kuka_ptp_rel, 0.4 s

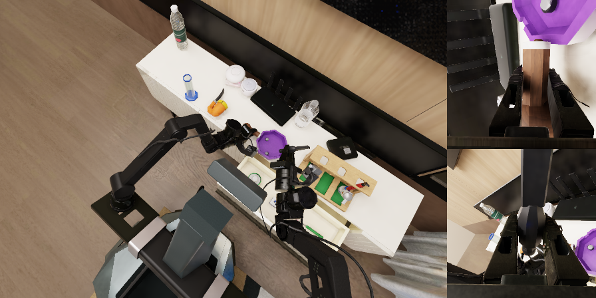R joints 45 93 -49 -65 -7 28, 430 -57 468, 84 53 2, 39 -58 -72, 20. L joints -25 123 -65 -57 8 95, 524 109 202, 83 -30 -47, -46 9 -88, 24. Camera 120 -45 1140, 25 21 -94, 64 -77 0

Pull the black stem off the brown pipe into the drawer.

R: GRIP(0.0)
L: PTP_REL {A1 -4.26, A2 -1.90, A3 -7.95, A4 16.35, A5 13.25, A6 11.86}
L: GRIP(0.0)
